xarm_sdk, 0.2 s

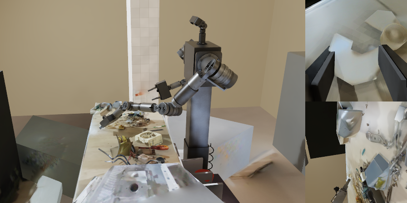R 295 -423 127, 93 -1 -37, -37 0 -93, 80. L 686 -59 19, 58 -43 -69, -60 -80 0, 33. Camera 515 1837 896, -10 -93 -34, -99 10 0
right.set_servo_cartesian([295.2, -422.9, 126.6, -111.5, -0.2, -90.3])
right.set_gripper_position(850)
left.set_servo_cartesian([685.7, -59.0, 19.2, -179.8, -46.2, -36.8])
left.set_gripper_position(350)

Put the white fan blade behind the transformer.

right.set_servo_cartesian([294.6, -423.4, 124.6, -111.5, -0.3, -90.3])
left.set_servo_cartesian([680.3, -43.0, 17.2, -180.4, -46.2, -27.9])
left.set_gripper_position(327)
